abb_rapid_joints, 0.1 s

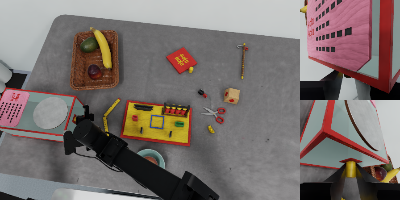R joints 64 138 106 3 9 -50, 316 282 92, 50 70 -50, 71 -1 70, 16. L joints 58 117 85 -52 49 155, 320 575 92, 67 -33 -67, -71 1 -71, 16. Camera 144 5 765, 38 4 -92, 11 -99 0
T_ROB_R: MoveAbsJ [64.4,138.5,105.6,3.2,9.2,-50.4], vmax, fine, tool0;
T_ROB_R: g_MoveTo 15.9;
T_ROB_L: MoveAbsJ [58.0,117.4,85.2,-51.8,49.0,154.8], vmax, fine, tool0;
T_ROB_L: g_MoveTo 16.0;

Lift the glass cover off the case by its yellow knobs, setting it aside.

T_ROB_R: MoveAbsJ [64.3,138.8,106.0,2.7,9.0,-50.2], vmax, fine, tool0;
T_ROB_R: g_MoveTo 0.0;
T_ROB_L: MoveAbsJ [58.1,117.8,85.5,-52.0,48.9,154.9], vmax, fine, tool0;
T_ROB_L: g_MoveTo 0.0;
